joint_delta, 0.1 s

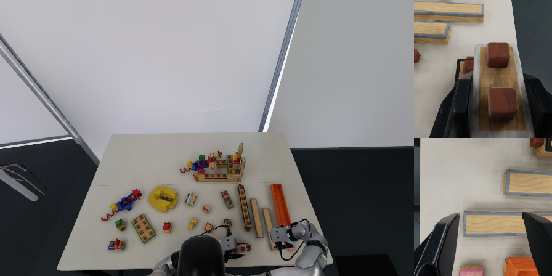R joints 55 -116 -11 27 51 -53 58, 185 -305 87, 9 45 -89, 99 4 12, 48. L joints -35 9 -52 -24 -17 55 -24, 154 -159 64, 1 -89 -46, -100 -2 3, 31. Camera -64 -9 1015, 67 -3 -74, -4 -100 0

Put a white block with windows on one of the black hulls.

R500500500500500500500501 L459464511586502464481488
